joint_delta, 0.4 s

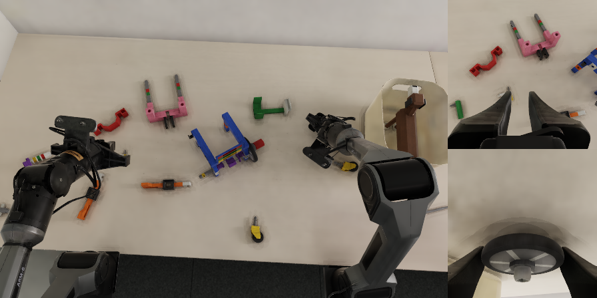R joints 10 115 -58 -54 25 -86, 408 -299 18, 40 -30 -87, 59 81 -1, 79. L joints -1 57 -37 -11 38 16, 260 280 202, 62 -7 -78, -11 -99 1, 19. Camera -3 0 878, 37 2 -93, 6 -100 0

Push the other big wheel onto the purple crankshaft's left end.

R506459471561490425459
